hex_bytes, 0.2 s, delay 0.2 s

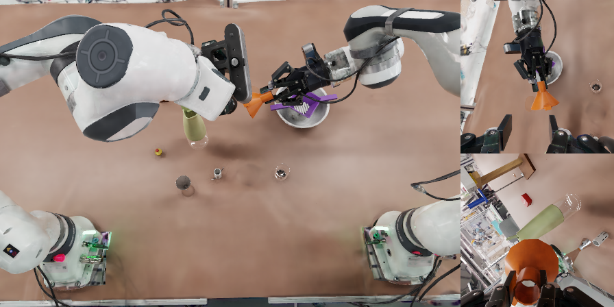R 99 768 445, -91 35 -22, 42 78 -47, 30. L 1 561 355, 42 80 42, 15 40 -91, 45. Camera 1055, -1 94 33, 100 1 0

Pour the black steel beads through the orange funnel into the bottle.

77C77C7BC9307077DAFF98B486D8538417F585078F
